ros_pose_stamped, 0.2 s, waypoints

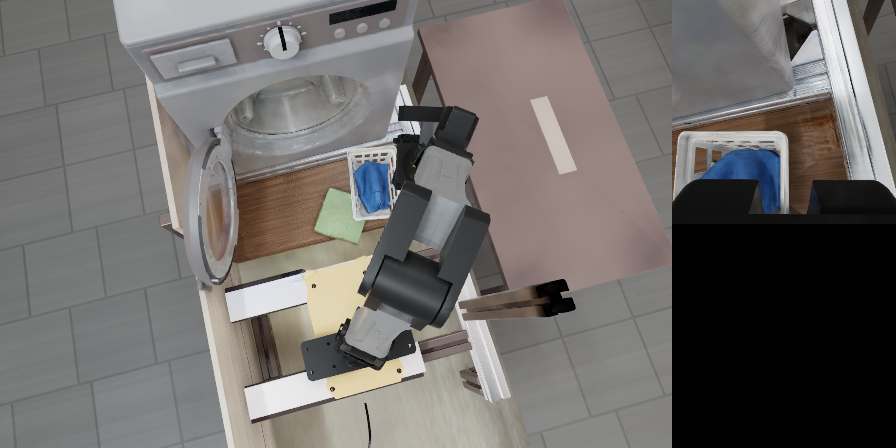R 289 -161 93, 47 14 -87, -17 -96 -24, 5. Camera 45 29 933, 22 -6 -97, -25 -97 0
pose: {position: {x: 0.2890, y: -0.1608, z: 0.0931}, orientation: {x: -0.961, y: 0.110, z: -0.234, w: 0.099}}
gripper: {position: 0.0052}

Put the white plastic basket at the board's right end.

pose: {position: {x: 0.3113, y: -0.2082, z: 0.0600}, orientation: {x: -0.965, y: 0.071, z: -0.228, w: 0.108}}
gripper: {position: 0.0000}
